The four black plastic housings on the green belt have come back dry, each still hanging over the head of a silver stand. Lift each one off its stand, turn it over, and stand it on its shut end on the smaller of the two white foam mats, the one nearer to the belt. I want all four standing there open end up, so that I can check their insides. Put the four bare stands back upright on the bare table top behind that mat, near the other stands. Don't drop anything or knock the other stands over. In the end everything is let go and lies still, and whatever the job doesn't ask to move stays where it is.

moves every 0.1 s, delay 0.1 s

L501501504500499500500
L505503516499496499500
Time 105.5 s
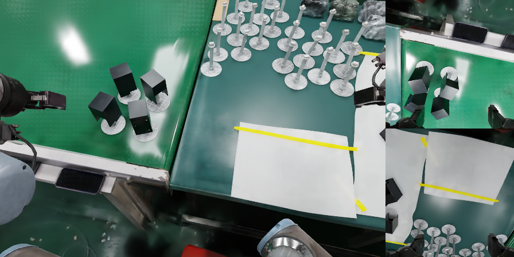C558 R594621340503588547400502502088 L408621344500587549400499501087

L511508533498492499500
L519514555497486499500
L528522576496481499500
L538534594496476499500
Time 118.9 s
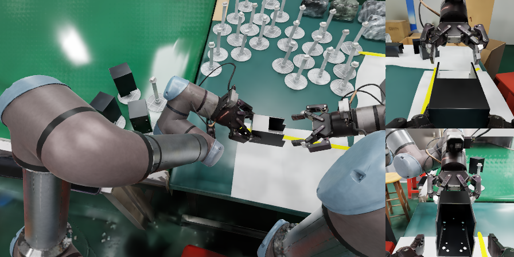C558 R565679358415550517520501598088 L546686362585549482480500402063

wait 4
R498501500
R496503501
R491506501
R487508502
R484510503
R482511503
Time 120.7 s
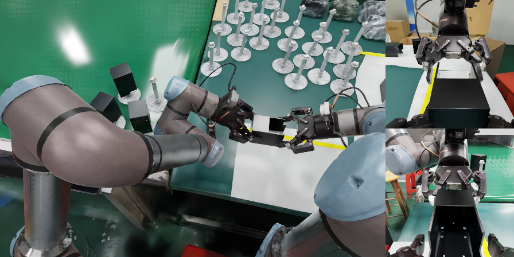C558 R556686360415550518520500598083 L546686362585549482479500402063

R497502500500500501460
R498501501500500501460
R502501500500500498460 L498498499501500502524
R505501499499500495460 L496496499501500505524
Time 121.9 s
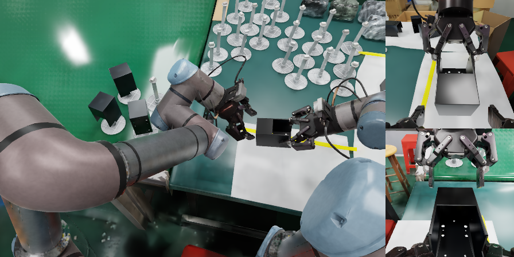C558 R561687359431571514520500598063 L541683363570570486480500402087

R515496498497500480490 L487492501503501521500
R512496499497500484490 L490493501503500517500
R514494499497500480490 L487492501503500520500
R516491498496500476490 L485491502504500523500
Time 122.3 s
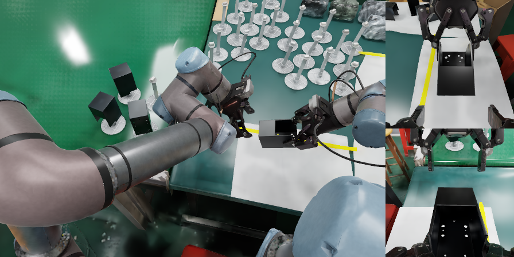C558 R565686358443581511520500598063 L538681364557581488480500402087

R518489498496500473490 L482489502505500527500
R520487498496500470490 L480487502505500529500
R519487498496501474490 L481488502505500526500
R517488499497501478490 L484489502504500521500
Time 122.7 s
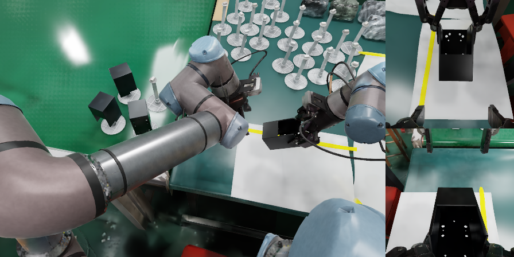C558 R568684357461592507520501598063 L534679365540591492480500402087

R512491499498501485490 L488492501503500515500
R507494500499500491490 L493494501502500509500
R504497500500500495490 L496496500501500505500
R502498501 L499498500
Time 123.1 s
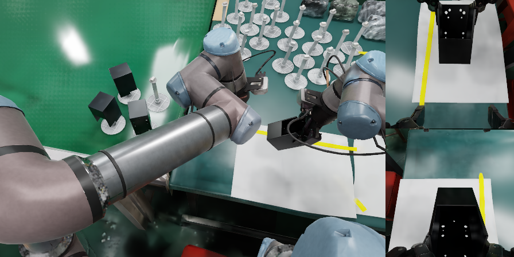C558 R572682357474597505521501598063 L531677365526596495480500402087

hold
hold
hold
hold
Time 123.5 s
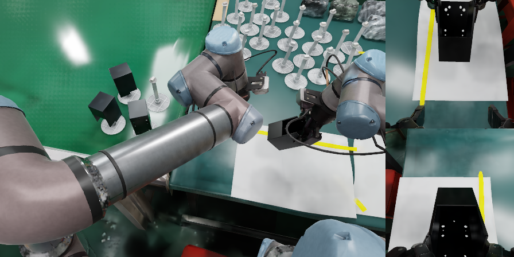C558 R572682357476597505521500598063 L530676365525597495480500402087

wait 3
L498501501500501500500
L492501503502503500500
L483501507505507501500
L471501511509511502500
L459501516513515503500
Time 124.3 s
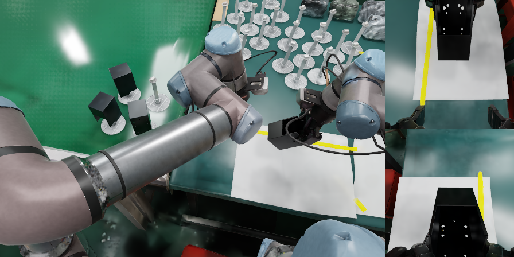C558 R572682357476597505521500598063 L529676366524597496478502403087

L448501519516519505500
L438501522519523507500
L428501523521526509500
L420501523522529511500
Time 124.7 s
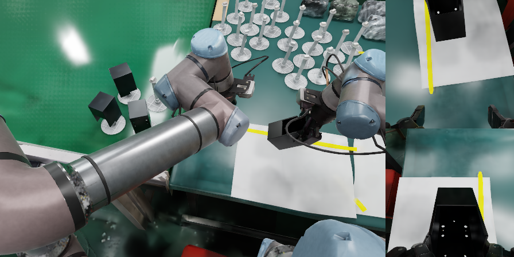C558 R572682357476597505521500598063 L518677371522598505463513408087

L413500523523531514500
L407499521523533517500
L403499518522533519500
L401498515521533521500
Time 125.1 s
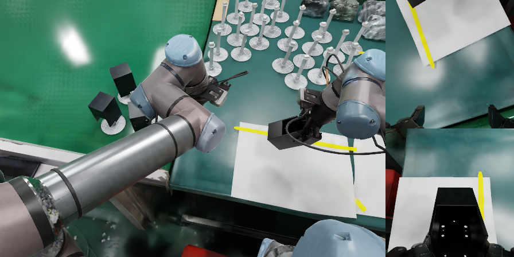C558 R572682357476597505521500598063 L499677377515597519440524424087

L401498512520532523500
L403497508518531524500
L406497505516530525500
L411497501514527525500
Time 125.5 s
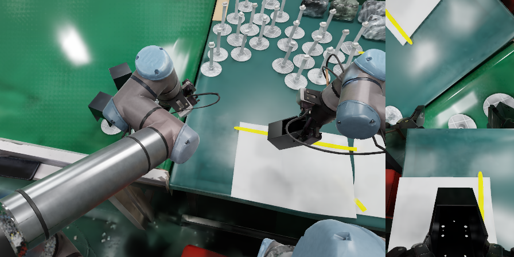C558 R572682357476597505521500598063 L475676381506594534418524448087

L418497499512525524500
L427497497510521523500
L437497495507518520500
L449498495505514517500
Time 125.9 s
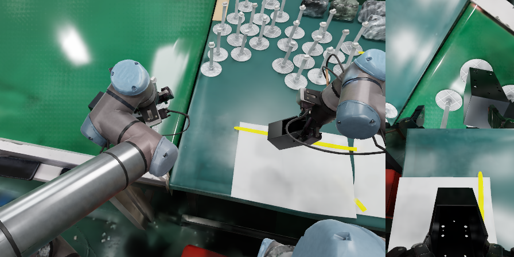C558 R572682357476597505521500598063 L456675382496590544406511469087

L462498496504510512500
L475499497502506508500
L485500498501503504500
L492500499
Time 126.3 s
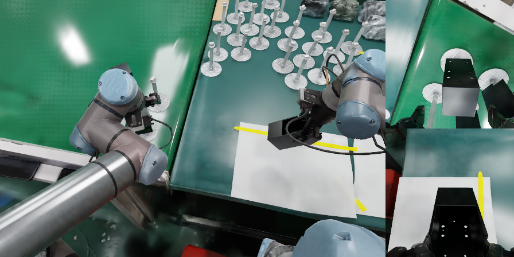C558 R572682357476597505521500598063 L446675381490587548402501478087

L496500499
L497500500
hold
hold
hold
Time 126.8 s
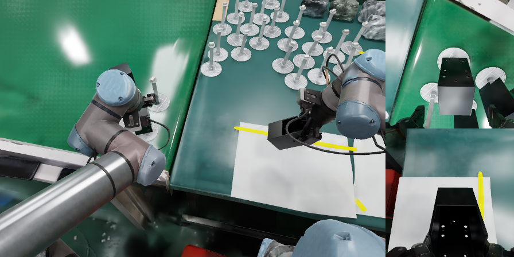C558 R572682357476597505521500598063 L445675381490587549402500479087

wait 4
R500503500499500498490 L501503501
R501506501499500495490 L500506502
R502512502498500488490 L500511504
R503516504497500482490 L499516506
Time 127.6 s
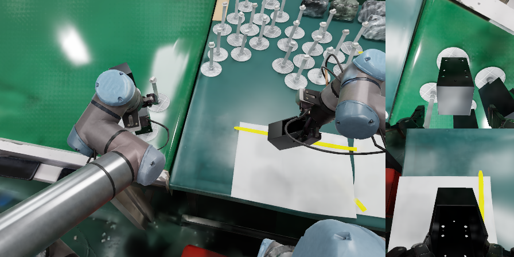C558 R572682357478597505520500598063 L444675381490587549402500479087

R503520505496500477490 L498520507
R504522505495500473490 L497522508
R504523506495500471490 L497523509
R504522506495500469490 L497524509
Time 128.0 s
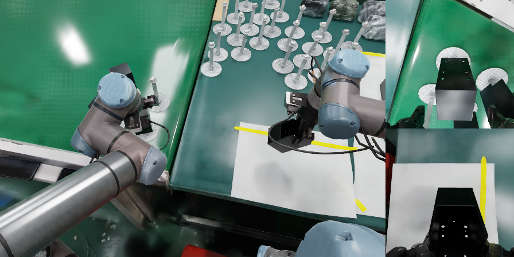C558 R573687357495600500520501598063 L444679383490587549402500479087

R505521507496500469490 L497524509
R505521507496500468490 L497524509
R505521507496500468490 L497524509
R504521507496500468490 L497524509
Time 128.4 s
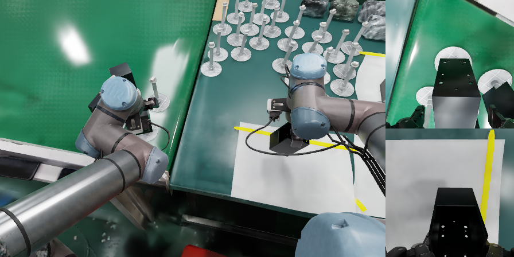C558 R574693358520598495521501598063 L443684385490587549402500479087

R504521508496500470490 L498522508500500501460
R503521508496500473490 L498519507500500501460
R502520507497499479490 L499514505500500501460
R502520505498499485490 L499510503
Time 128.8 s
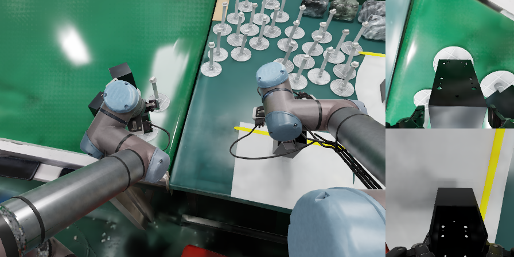C558 R575698360544589490521501598063 L443689387490587549402500479081

R501518503499499491490 L499506502500500500460
R500515502500500495490 L499504501500500500460
R500512501 L499501500499500500460
R500509500 L499498499499500500460
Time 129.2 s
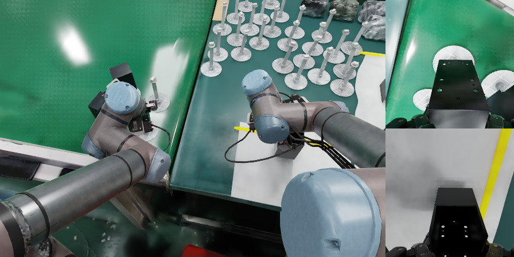C558 R576703361552585489520500598063 L443690388490586550402500479063

R500503500500500502524 L499492499
R500498500501500504524 L499486499
R499491500502501510524 L500480500
R499484501504502515524 L501476501
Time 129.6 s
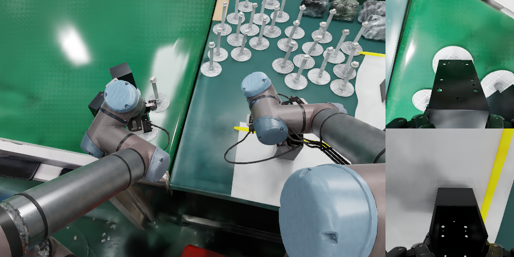C558 R576704361551585489520500598063 L442689388489587549402500479063

R498480501505502519524 L501475500
R498477501506502522508 L501475500
R497476500507502524500 L501475500
R497476500507502525500 L501475500
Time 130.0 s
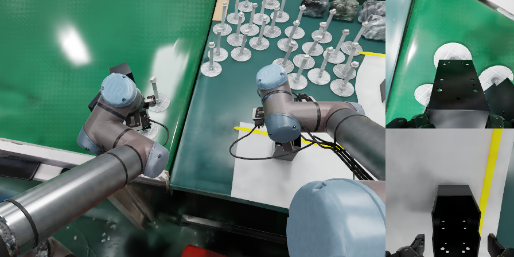C558 R576700361539592492522499598087 L442684388489587549402500479063

R495479495508503525500 L501474501
R493482491508503525500 L501474501
R492485486508503526500 L501474501
R490487483507503526500 L501474500
